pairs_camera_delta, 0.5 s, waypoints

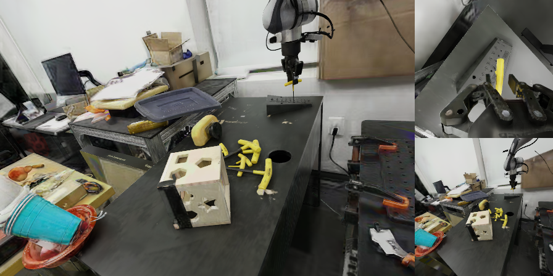R 375 -252 958, 24 85 47, 18 44 -88, 39. Camera 440, -22 -85 -47

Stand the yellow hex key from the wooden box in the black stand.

position x=-11 y=-44 z=-23 rotation rx=+0.1 ry=+0.0 rz=-0.1 grip=+48
